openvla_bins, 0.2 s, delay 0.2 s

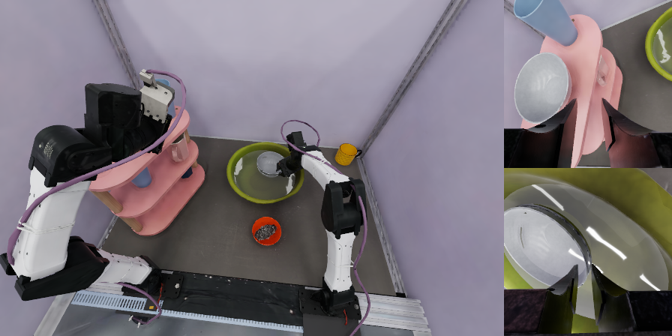R 133 16 932, -8 21 97, 45 88 -16, 17. L -252 -93 535, 3 -45 89, 89 42 18, 29. Camera 827, 2 -62 -79

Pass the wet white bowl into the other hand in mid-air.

129 129 127 128 128 128 0 128 128 128 128 128 128 87
